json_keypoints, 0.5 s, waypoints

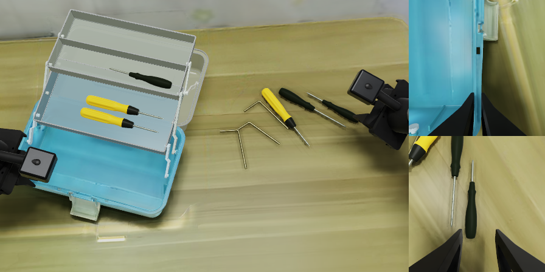R 566 -293 53, 50 35 -79, 80 -53 27, 33. L 451 291 71, -11 -32 -94, -96 29 1, 7. Camera 183 11 879, 38 -2 -92, -4 -100 0
{"right": {"points": [505.8, -335.1, 147.6, 544.4, -278.3, 45.6, 587.0, -306.7, 59.7]}, "left": {"points": [463.9, 328.7, 184.1, 438.4, 294.7, 71.1, 464.3, 286.8, 70.8]}}

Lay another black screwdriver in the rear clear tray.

{"right": {"points": [514.5, -320.5, 132.9, 548.5, -268.2, 27.8, 585.7, -293.5, 37.4]}, "left": {"points": [464.0, 328.6, 184.0, 441.7, 293.6, 71.0, 460.8, 287.8, 70.8]}}
